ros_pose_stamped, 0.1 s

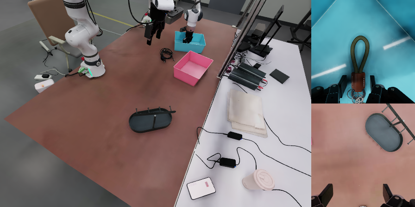R 550 -557 471, -10 -5 -99, -6 -100 6, 88. L 541 307 17, 0 0 -100, 39 92 0, 43. Camera 851 -1176 851, -23 56 -80, 89 45 6
right_pose: {position: {x: 0.5495, y: -0.5565, z: 0.4707}, orientation: {x: 0.998, y: -0.033, z: -0.049, w: 0.027}}
right_gripper: {position: 0.0876}
left_pose: {position: {x: 0.5415, y: 0.3071, z: 0.0171}, orientation: {x: -0.201, y: -0.980, z: 0.000, w: 0.000}}
left_gripper: {position: 0.0425}

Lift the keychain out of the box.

left_pose: {position: {x: 0.5412, y: 0.3069, z: 0.0171}, orientation: {x: -0.206, y: -0.979, z: 0.000, w: 0.000}}
left_gripper: {position: 0.0025}
